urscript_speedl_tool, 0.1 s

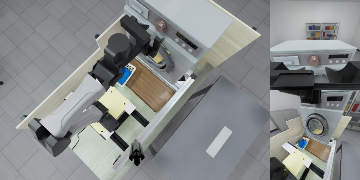R 72 509 323, 70 5 71, 71 -1 -70, 74. Camera 928, 0 98 22, 100 0 0

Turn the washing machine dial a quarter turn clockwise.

speedl(in_tool([0.001, 0.004, 0.022, 0.02, 0.00, 0.01]), a=5)
rq_move(0)
